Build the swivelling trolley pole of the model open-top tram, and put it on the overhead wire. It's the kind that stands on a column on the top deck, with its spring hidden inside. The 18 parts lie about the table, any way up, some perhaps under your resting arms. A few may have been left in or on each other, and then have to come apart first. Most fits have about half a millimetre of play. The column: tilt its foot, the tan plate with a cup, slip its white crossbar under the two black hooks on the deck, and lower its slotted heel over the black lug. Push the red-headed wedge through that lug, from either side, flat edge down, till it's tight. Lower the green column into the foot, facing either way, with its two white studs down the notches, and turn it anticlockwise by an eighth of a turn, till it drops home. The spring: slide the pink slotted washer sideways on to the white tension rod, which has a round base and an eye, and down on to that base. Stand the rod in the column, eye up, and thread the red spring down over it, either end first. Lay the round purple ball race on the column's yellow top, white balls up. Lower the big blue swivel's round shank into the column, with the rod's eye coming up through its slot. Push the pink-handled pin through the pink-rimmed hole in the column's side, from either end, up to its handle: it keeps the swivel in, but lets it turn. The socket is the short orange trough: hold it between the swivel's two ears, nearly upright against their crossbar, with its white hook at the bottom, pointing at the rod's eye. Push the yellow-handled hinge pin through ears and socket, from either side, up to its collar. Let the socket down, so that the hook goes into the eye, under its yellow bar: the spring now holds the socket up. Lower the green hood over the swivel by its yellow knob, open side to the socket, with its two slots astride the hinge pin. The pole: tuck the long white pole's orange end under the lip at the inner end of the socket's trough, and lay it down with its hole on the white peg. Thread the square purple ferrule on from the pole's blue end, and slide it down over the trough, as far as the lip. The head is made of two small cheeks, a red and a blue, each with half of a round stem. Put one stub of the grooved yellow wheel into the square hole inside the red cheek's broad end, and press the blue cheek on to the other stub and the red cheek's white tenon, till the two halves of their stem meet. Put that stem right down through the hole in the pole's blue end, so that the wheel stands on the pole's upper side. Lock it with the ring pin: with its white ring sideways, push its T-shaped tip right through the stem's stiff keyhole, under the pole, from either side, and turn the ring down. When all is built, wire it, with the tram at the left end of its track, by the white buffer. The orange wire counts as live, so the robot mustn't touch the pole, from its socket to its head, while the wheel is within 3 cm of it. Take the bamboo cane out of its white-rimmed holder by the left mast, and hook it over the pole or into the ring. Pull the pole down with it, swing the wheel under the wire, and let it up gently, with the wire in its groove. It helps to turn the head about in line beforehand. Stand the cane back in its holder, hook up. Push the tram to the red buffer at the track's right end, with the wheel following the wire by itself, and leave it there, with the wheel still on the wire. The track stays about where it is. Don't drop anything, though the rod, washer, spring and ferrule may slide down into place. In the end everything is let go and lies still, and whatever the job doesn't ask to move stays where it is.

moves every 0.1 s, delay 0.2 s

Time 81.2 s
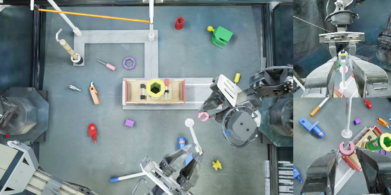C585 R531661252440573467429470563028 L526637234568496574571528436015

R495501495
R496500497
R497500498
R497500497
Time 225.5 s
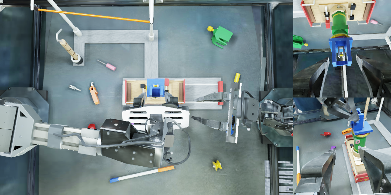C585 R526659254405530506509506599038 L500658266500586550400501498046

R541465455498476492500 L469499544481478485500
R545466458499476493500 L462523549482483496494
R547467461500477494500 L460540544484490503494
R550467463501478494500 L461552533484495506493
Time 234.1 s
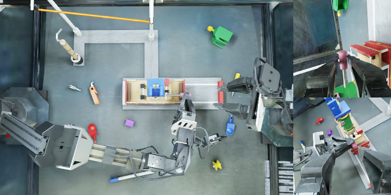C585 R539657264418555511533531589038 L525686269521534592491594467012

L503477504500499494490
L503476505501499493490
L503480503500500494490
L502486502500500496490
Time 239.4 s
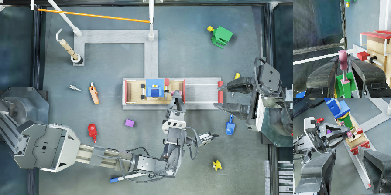C585 R539657264418555511533530589038 L518679270520530593496595470012

L498500500
L496500500
L494500500
L494501500
L494500500
L493500500
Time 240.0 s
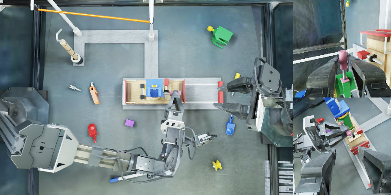C585 R539657264418555511533530589038 L516679270520530593497595470012

L492501500
L492501500
L493500500
L493500500
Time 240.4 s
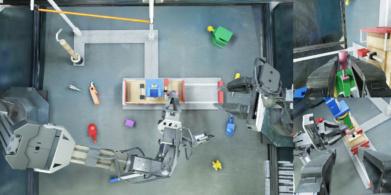C585 R539657264418555511533530589038 L514679270520530593497595470012

L492501499
L492501500
L491502501
L492501501
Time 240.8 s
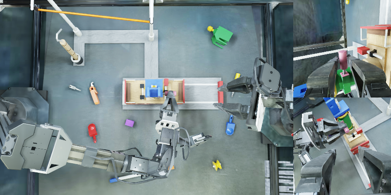C585 R539657264418555511533530589038 L513679270521530593497595470012

L494501501
L496501501
L497501500
L497502500
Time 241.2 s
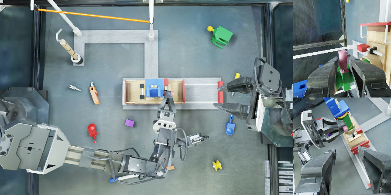C585 R539657264418555511533530589038 L511679270521530593498595470012

L497502501
L497502500
L497501501
L498502501
L498501501
L498501501
L499502501
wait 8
L500501501500500500514
L500501501500500500512
L500501500500500500509
hold
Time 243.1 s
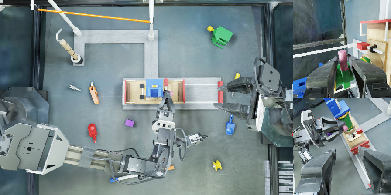C585 R539657264418555511533531589038 L510679270520530593496595470018

hold
hold
hold
hold
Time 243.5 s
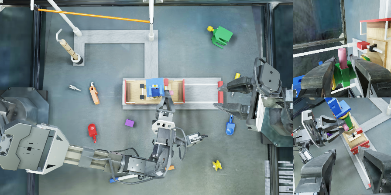C585 R539657264418555511533531589038 L510679270519530593496595470023

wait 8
R506492492500498499500 L499498494
R513486484500495498500 L498497487
R521473473500490499500 L496493479
R527466467500487499500 L495491472
R533463464500485500500 L487497474496506511500
R536464464500484500500 L480502478493510523500
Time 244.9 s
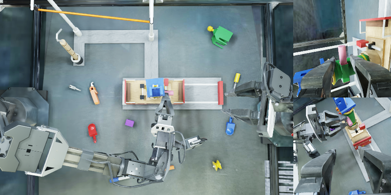C585 R545652259418557506528530591038 L509678266519529594497596471023

R534467468501485500500 L463512486491509533505
R531471472501487501500 L449520491490507537505
R519483482500491500500 L439527492490505539506
R509490491500495500500 L436529492490505539500
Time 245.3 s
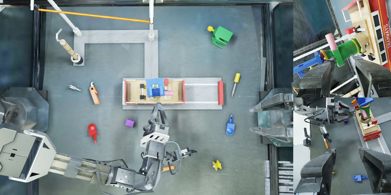C585 R556640248419558493512529595038 L500681260517542589466588466026

R502496498 L433529492489505538500
R500497499 L433529493489505538500
R500497498 L432529494487504537500
R500497498 L431530495486505536500
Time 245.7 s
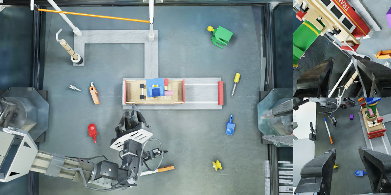C585 R560638245419558489507528596038 L479690258499556583429558460030

R500498498 L437531499483508534500
L443534503480511532500
L462531509485507521500
L477528514493502510500
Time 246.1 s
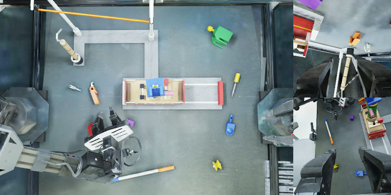C585 R560637245419557488506528596038 L457699257480565573409516461030

L488518511497500504500
L492511505499500504500
L494506502500500504500
L494505501500500504500
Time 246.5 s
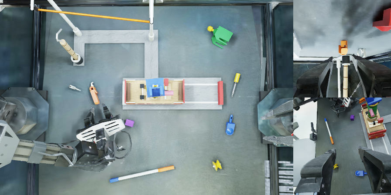C585 R560637245419557488506528596038 L451706260477570567407503465030

L494505501500500504500
L494505501500500504500
L495504501500500503500
L496503501
L498502501
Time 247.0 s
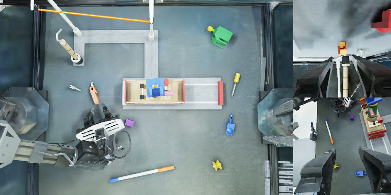C585 R560637245419557488506528596038 L450707261476570568406501465030

hold
hold
hold
hold
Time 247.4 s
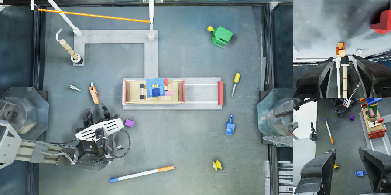C585 R560637245419558488506528596038 L449708261474569568406500465030

L499505503
L498509507499499500500
L498511510
L498511511
L499508507
L499507506
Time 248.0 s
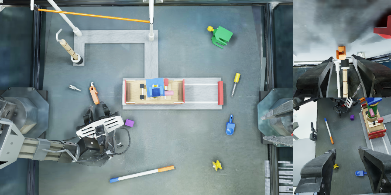C585 R560637245419558488506528596038 L448711263474570567407499464030

L498505506
L498505505
L498505505
L498505506
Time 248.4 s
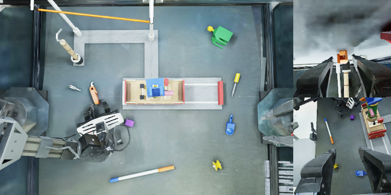C585 R560637245419558488506528596038 L448713265474570566407499464030

L499505505
L499503503
L499501502
hold
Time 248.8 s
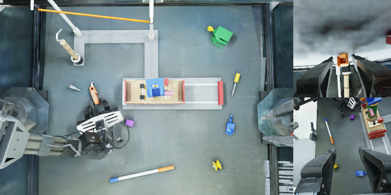C585 R560637245419558488506528596038 L447715267474570566407499464030

hold
hold
L501500500501499499469
L500500500500499499469
L500500500500499499483
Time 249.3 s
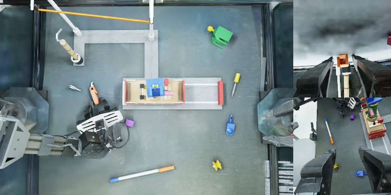C585 R560637245419558488506528596038 L447715267474570567407499464024

L500500500500500500486
L500500500500500500486
L500500500500500500487
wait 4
R499511508497506495500 L500493500
R500523516494512489500 L500487500
R501538528492521482500 L501478500
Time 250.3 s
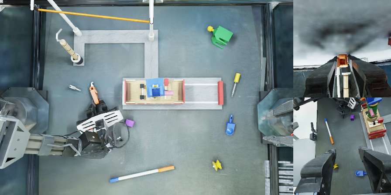C585 R560637245419558488507529596038 L447715267474570567407500464014

R503549534490526478500 L501473500
R507555536489528476500 L504467498497492490490
R509556537489530475500 L507462497494484482490
R513555538489531476500 L517459496490480473490
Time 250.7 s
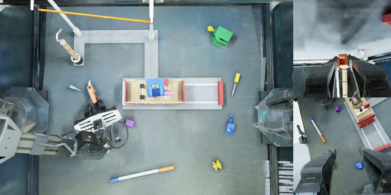C585 R560648253430571499535535587038 L446708267473570566407500462014

R515554536490531477500 L525457495489480469490
R518553536490532478495 L533456492487481466490
R520553536490533479495 L536455491486482465490
R523552535491533480500 L539453491485483464490
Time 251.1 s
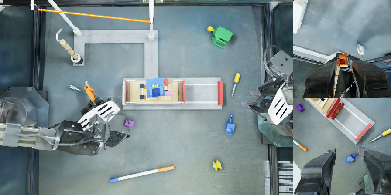C585 R563665265453588510573532561038 L451696266482582553422520441014

R524552534492534481500 L540450491485484464490
R525551532493534482500 L542447490484485464490
R526551530493535483500 L542445490483485464490
R524551524492535486500 L542442490482486464490
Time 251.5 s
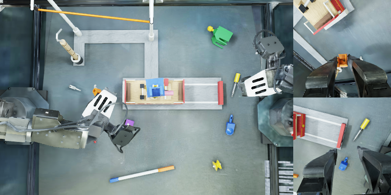C585 R569682277479597513596518522034 L462681264508592537448536422014

R521552518491535488500 L542439490482486464490
R515544510494523492500 L541436490481487465490
R511535504497511495500 L541433490480488465490
R509520499499503498500 L536437491481490468490
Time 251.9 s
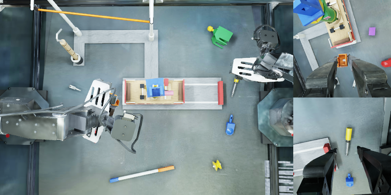C585 R574699285499600508598502479034 L475664261539589523479533408014

R509510498 L532441492483491472490
R508503498 L521460495490495482490
R508502498 L512475497495498490490
R508502497 L507485498498500494490
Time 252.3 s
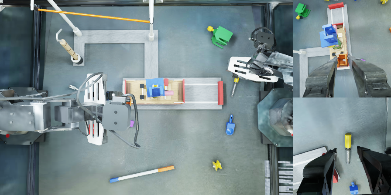C585 R575705286501600506596501474034 L485648258563576512500516401014

R508501497 L506487498499500495490
R506501498 L506488498499500496490
R504500499 L505489499500500496490
R502499500 L504492499
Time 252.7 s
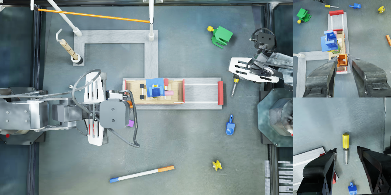C585 R576706286502600506596500473034 L486645258566574511502514401014

L503494499
L502496499
L501498499
hold
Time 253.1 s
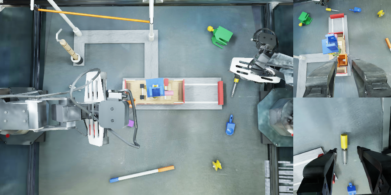C585 R577706286502600506596499473034 L487643258568572511502514401014

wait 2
R499507500
R497514501
R497518501
R497518500499499499500
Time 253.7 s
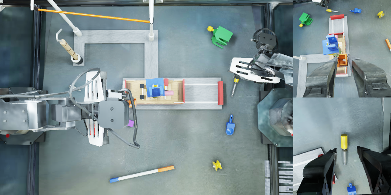C585 R577707286502600506596500473034 L487643258569572511502514401014

R497514500
R498512500
R499511499
R500509499
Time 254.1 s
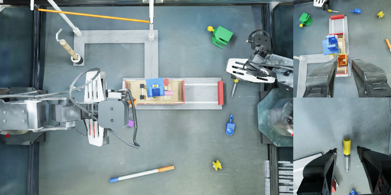C585 R576712286502600506596499474034 L487643258569572511502514401014

R500509499
R500510499
R500509499
R500506499
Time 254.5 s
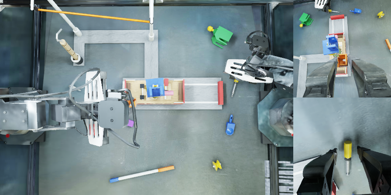C585 R576715286502600506597499474034 L487642258569572511502514401014

R500504499
R500502499
R500502499
R501502499
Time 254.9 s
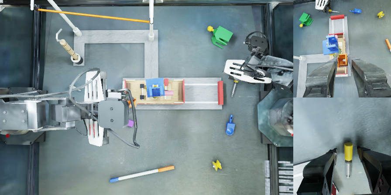C585 R576716287502600506597499474034 L487642258569572511502514401014

R501502499
R501502499
R501501498
R501501499499500500466
R500501499500500500466
R501502498499500500480
R500501499499500500488
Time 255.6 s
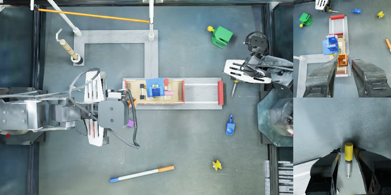C585 R576716287502600506597499474017 L487642258569572511502514401014

R501501499500500500488
R501501499500500500488
hold
R501501499
R501501499
R501501499
R501501499
R501501498
R501501498
hold
R501501499
R501501499
R501501499
R501501498
R501501498
R501501498
R501501499
hold
R501501499
R501495499 L511505496499500501490
R501489499 L521510493497500501490
R500479499 L536515491
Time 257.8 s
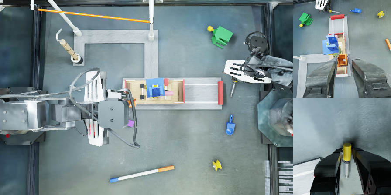C585 R576716286502600506597500474014 L488643258568572511502513401014

R498472501 L545515492499500497490
R491465501497512499490 L535511501501500498490
R485461500494524497490 L522504509503501498490
R473456493491532497490 L510498511
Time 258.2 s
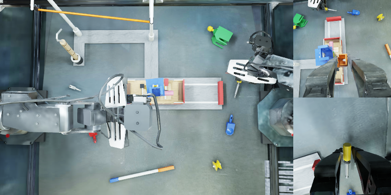C585 R577710285504600504596497472014 L498650256567573510502511401014

R463452488490535498490 L505494509
R454450482488533499490 L503493506
R450449479487531500490 L503494504
R449448477487529499490 L503493504
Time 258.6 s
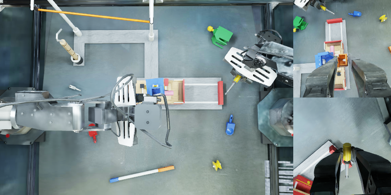C585 R569697282508599490576488436014 L502652257568573510501513401014

R450447476486527499490 L503494504
R450447476486525498490 L502495504
R451447475486524497490 L501496503
R449450476486525494490 L501498502
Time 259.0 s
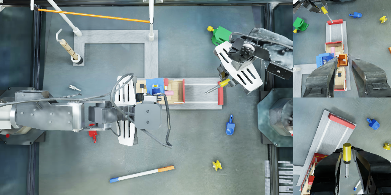C585 R553680275504596472545474415014 L502651257568572511501513401014

R447452477486526491490 L500499501
R453467484490519492490
R461480490494511495490
R476489494497504499490
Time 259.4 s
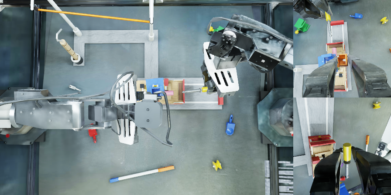C585 R536666268502590457511457410014 L502650258569572511502514401014

R488491496
R495491497
R497492497
R497492497
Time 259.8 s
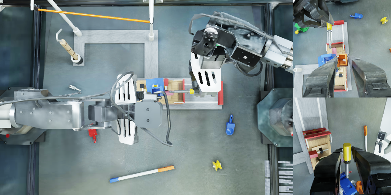C585 R528664267502588453503453412014 L502650258569572511502514401014

R497492497
R498493497
R498495498
R499497499
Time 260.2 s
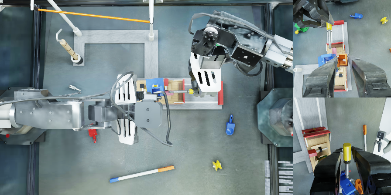C585 R528663267502588453503453412014 L502650258569572511502514401014

R500497500
hold
hold
hold
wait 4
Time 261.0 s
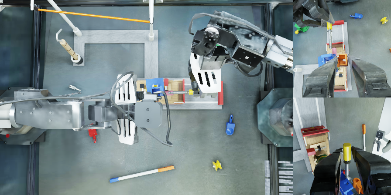C585 R528662266501588453504453412014 L502650258569572511502514401014

hold
L502501499500497500490
L504500499500494500490
L505500499501493500490
L506502497501493500490
L505501499501495500490
L503501502
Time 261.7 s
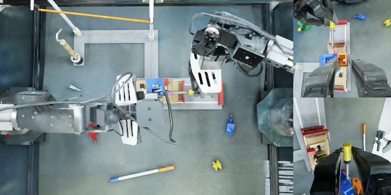C585 R528662266501588453504453412014 L503650259568572516509514401014

L501501506
L501501507
L501500505
L501500505
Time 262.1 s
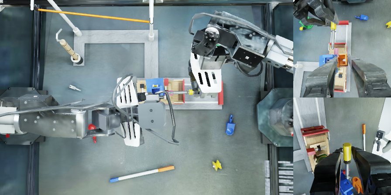C585 R528662266501588453504453412014 L504650259567571518511514402014

L502500503
L502500502
L502500502
L502500502
L501500502
hold
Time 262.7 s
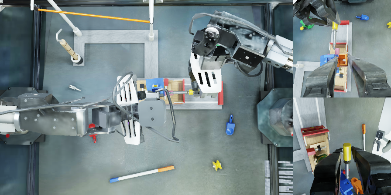C585 R528662266501588453504453412014 L504650260567572518512514402014

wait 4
L500501498
L501501496
L501502494
L501502492500501500490
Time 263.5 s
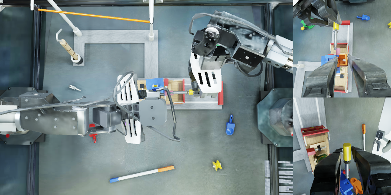C585 R528662266501588453504453412014 L504650260567571519512515402014

L501501494
L500502497
L499501501
L499501503
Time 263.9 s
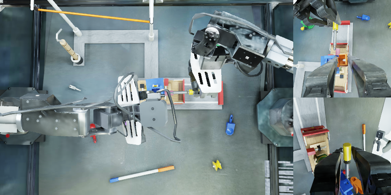C585 R528662266501588453504453412014 L504651260567571519512515402014

L499501503
L498501503
hold
L499502500
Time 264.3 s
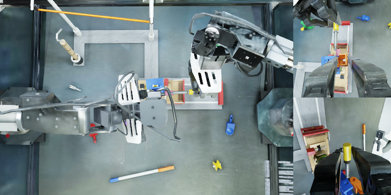C585 R528662266501588453504453412014 L504650260568571519512515402014

L499502499
hold
hold
L499502500
L499502500
L498502500
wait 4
